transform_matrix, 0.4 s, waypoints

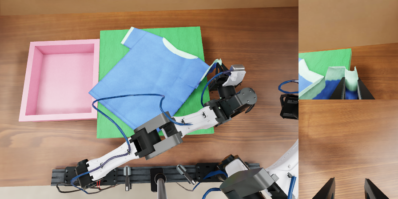R 224 -432 212, 63 -9 -77, -14 -99 0, 33. L 381 -246 154, 99 11 -7, 10 -98 -14, 11. Camera 18 18 885, 31 0 -95, -3 -100 -1
right matrix: 0.764 -0.139 0.630 0.224 -0.108 -0.990 -0.087 -0.432 0.636 -0.001 -0.772 0.212; gripper: 0.033
left matrix: 0.080 0.099 0.992 0.381 -0.137 -0.985 0.109 -0.246 0.987 -0.145 -0.065 0.154; gripper: 0.011

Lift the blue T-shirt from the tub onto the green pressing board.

right matrix: 0.765 -0.139 0.629 0.224 -0.109 -0.990 -0.086 -0.431 0.635 -0.002 -0.772 0.212; gripper: 0.032
left matrix: 0.085 0.238 0.968 0.386 0.042 -0.971 0.235 -0.198 0.996 0.020 -0.092 0.234; gripper: 0.000
